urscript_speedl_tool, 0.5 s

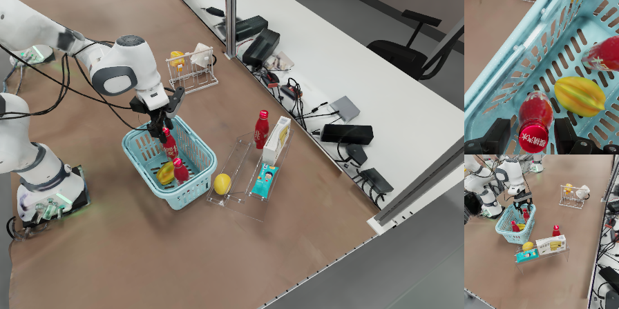R -240 728 635, 9 100 -2, -22 0 -98, 46. Camera 891, 0 80 60, 100 0 0

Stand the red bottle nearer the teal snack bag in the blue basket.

speedl(in_tool([0.016, 0.000, -0.178, 0.01, 0.00, -0.01]), a=5)
rq_move(1)
